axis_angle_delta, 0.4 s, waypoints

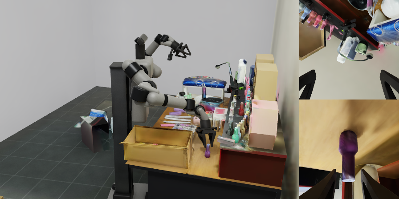R 449 -417 71, 16 -47 -87, 95 31 1, 35. L 322 253 409, 79 2 -61, -33 85 -41, 90. Base. Camera 309 -1974 890, -10 93 -34, 99 11 0

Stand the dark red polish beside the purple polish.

right position: 0.1 0.0 0.1; rotation: -0.28 -0.94 0.17 0.2; gripper: 3.6
left gripper: 8.9
